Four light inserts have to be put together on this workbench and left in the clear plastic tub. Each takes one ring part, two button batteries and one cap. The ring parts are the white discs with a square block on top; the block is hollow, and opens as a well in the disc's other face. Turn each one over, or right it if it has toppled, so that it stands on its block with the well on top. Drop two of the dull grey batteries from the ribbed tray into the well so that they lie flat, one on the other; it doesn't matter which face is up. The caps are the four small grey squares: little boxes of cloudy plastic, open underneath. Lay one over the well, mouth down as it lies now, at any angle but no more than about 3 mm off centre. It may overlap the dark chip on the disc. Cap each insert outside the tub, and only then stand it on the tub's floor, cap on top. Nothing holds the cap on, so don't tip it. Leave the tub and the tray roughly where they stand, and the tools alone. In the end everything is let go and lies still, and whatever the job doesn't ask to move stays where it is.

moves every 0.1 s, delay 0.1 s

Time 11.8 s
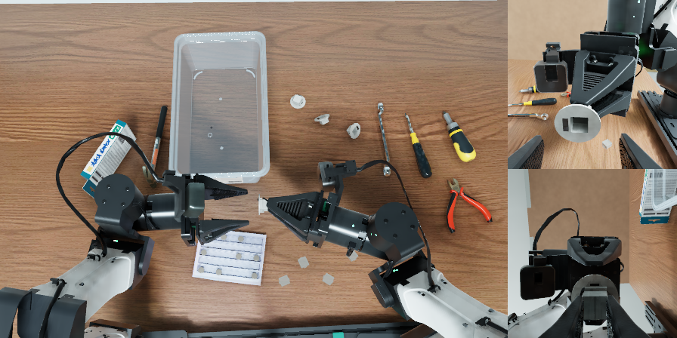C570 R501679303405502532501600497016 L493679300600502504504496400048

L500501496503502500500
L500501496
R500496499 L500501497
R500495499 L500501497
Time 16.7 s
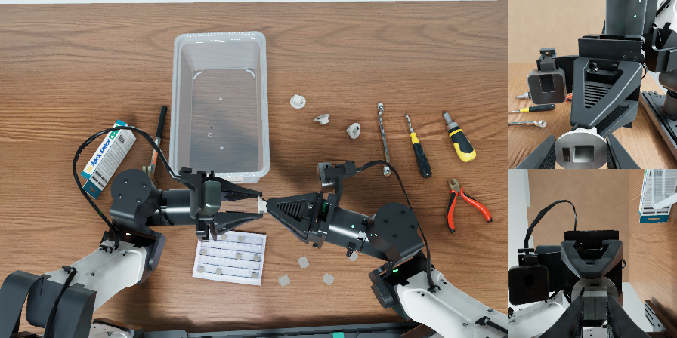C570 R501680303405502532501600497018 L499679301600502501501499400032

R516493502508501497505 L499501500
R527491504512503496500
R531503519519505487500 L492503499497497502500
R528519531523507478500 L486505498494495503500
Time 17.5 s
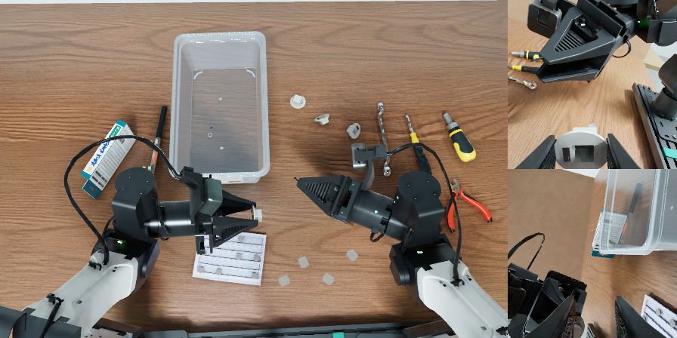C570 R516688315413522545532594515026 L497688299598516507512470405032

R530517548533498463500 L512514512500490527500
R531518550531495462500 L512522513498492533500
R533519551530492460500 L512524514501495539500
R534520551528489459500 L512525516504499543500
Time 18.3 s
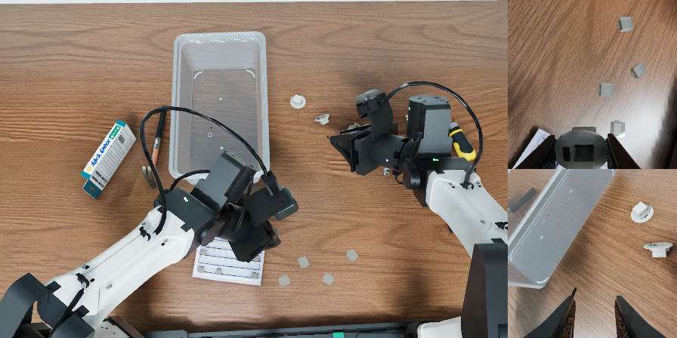C570 R535704343436561547575537554026 L504710295551586495542471414032

R535529548517473465500 L509522517512517540500
R533532544514473469500 L509521516512519536500
R523529528510481480500 L507516516511515524500
R514525515507488489500 L506511515510511514500
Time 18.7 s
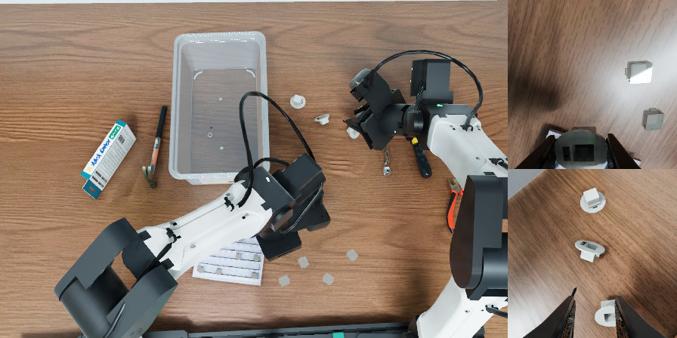C570 R544714356448575540566506575026 L506721296507600494534491406032

R508515506504494495500 L504502513508507506500
R506508504502497498500 L505496510506505503500
R505512498499499499500 L507493507504504500500
R504517493 L508493506503504499500
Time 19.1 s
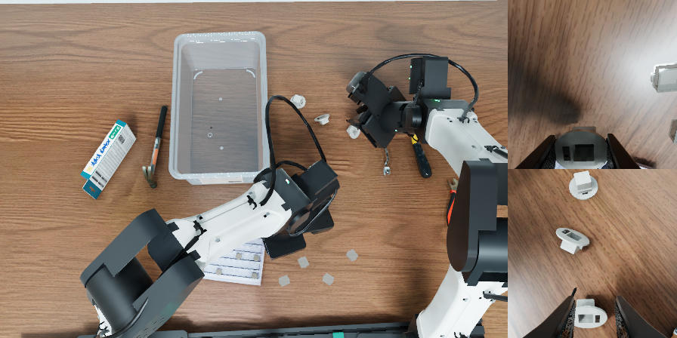C570 R546718358450577540560498580026 L505724298497600498530499405032

R502517492496501501500 L504498502501503499500
R499517489493502502500 L500503499499502499500
R499513492493502502500 L499503498
R500513493494502502500 L499502497
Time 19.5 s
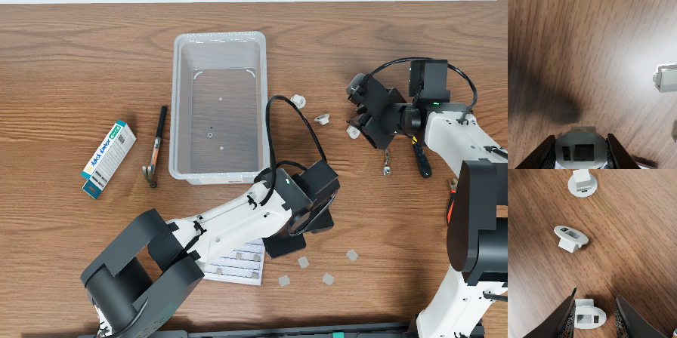C570 R546719358450577541560496580026 L505724298497600499530500405032

R501512493494503502500
R501512493494502502500
R502512493494502502500
R501512493495502502500
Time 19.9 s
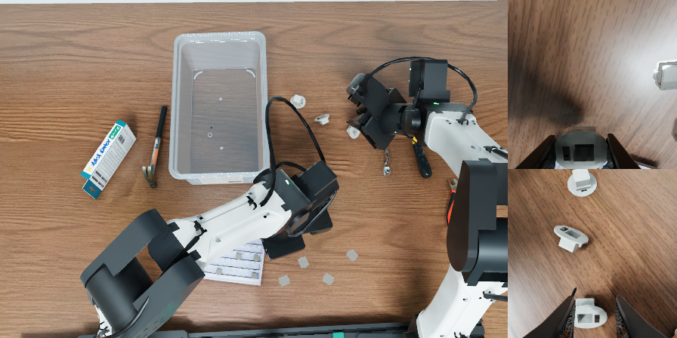C570 R546719358450577541561497580026 L505724297496600498530500405032

R501512494495502502500
R501512493494502502500
R501512494495502502500
R502512494495502502500
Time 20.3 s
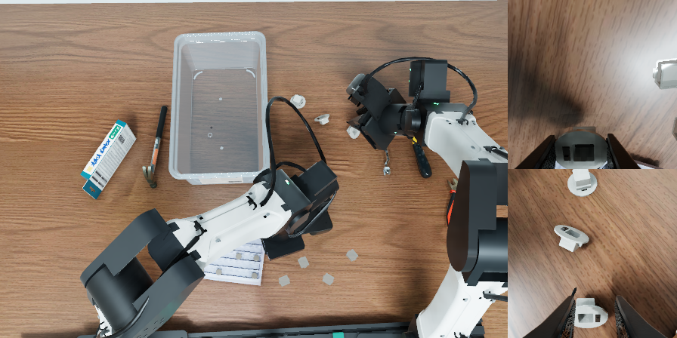C570 R546719358450577540561498579026 L505724297496600498529500404032

R502512494495502502500
R501512494495501502500
R501512494495501502500
R501511494495501501500
R501511494496501501500
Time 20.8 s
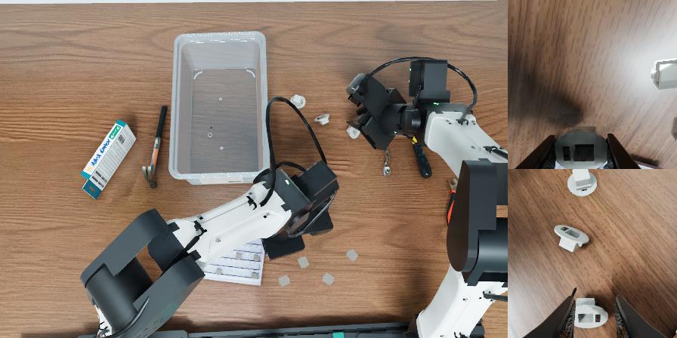C570 R546719358451577540561498579026 L505724297497600498528499404032

R501511494496501501500
R501511494496500501500
R501511494496500501500
R501511494496500501500
R501511494496501501500
R501511494496501501500
R501511494496501501500
R501510495496500501500
R501510495496500501500
R501509495496500501500
R501508496497501501500
R501507496497501501500
R501507496497501501500
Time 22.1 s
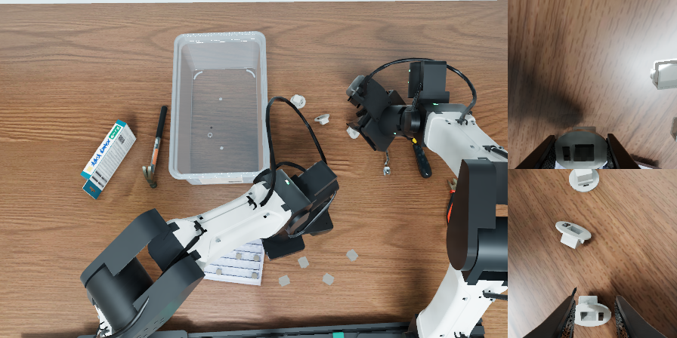C570 R546720357451578539561499579026 L505724297497600498528499404032

R501507497
R501507497
R501507497
R501507496
R501507496
R501507497
R501507497
R501506497
R501506497
R501506497
R501505497
R500506497
R500505497
R501505497
R501505497
R501505497
R501505497
R501505497
R501509497498500500522 L504504497499501500500
R501513498499501499522 L508507494498502499500
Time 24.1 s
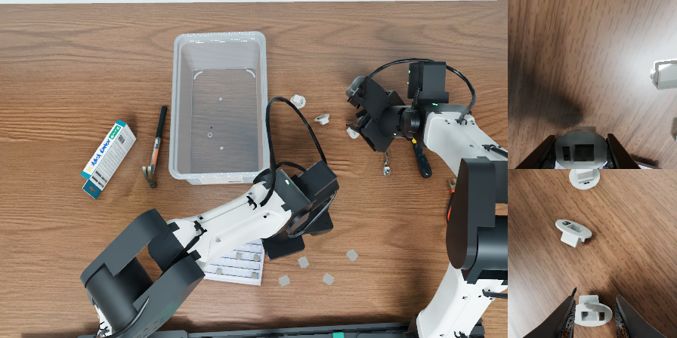C570 R546721357451578539561499579031 L505724297497600498528499404032

R501516497499501499511 L509510492497502499500
R502517497498501498500 L509512490496502499500
R502515497 L506509492497502500500
R502512498 L503505493
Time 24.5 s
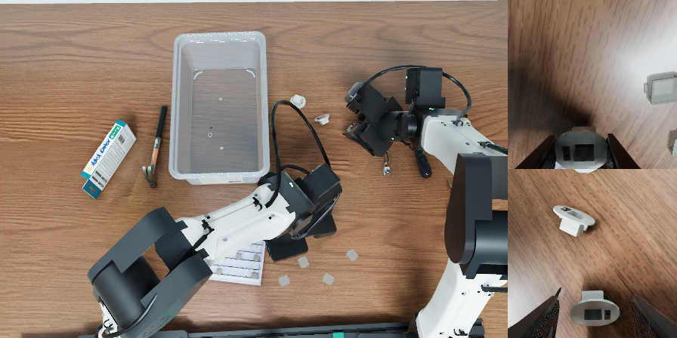C570 R546725356451579537561500579047 L507727296498600496527497404032

R502508499 L501503497
R502504500 L500502499498499500500
R501502500 L500502499
L500502499
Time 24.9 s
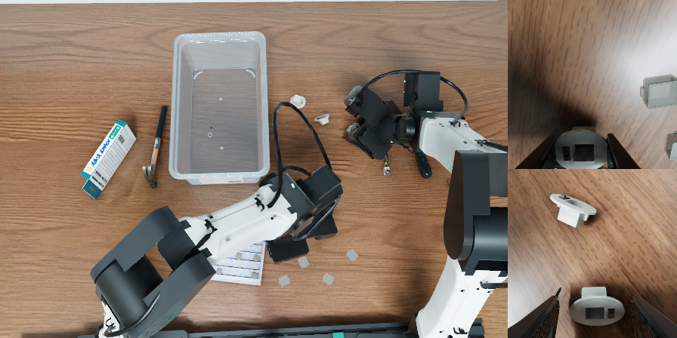C570 R546728355452580537562501579047 L507728296498600496527496404032

L500502499
L500502499
hold
hold
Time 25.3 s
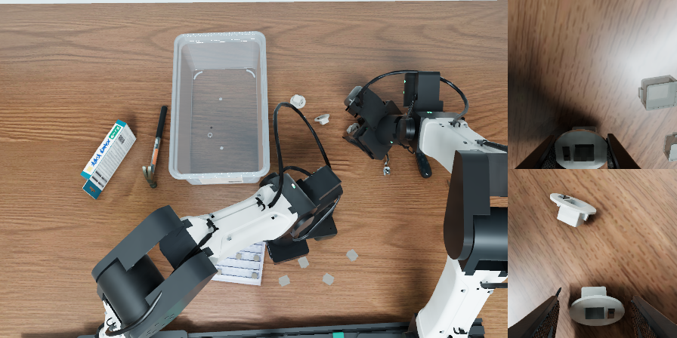C570 R546728355452580537562500579047 L507728295498600494527495404032

hold
hold
R500500500500500500479 L505492503502500498518
R500500500500500500479 L508485506503500497518
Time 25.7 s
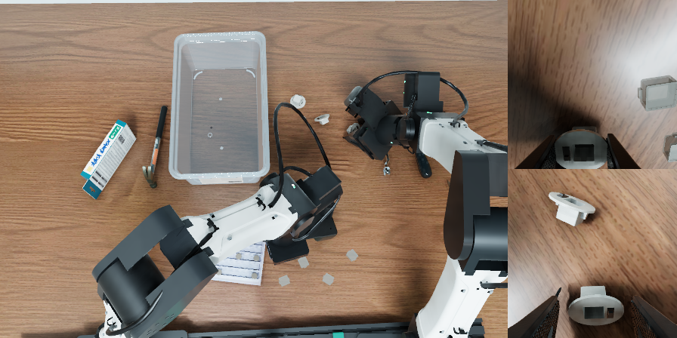C570 R546728355452580537562500579042 L507728295498600494527495404035

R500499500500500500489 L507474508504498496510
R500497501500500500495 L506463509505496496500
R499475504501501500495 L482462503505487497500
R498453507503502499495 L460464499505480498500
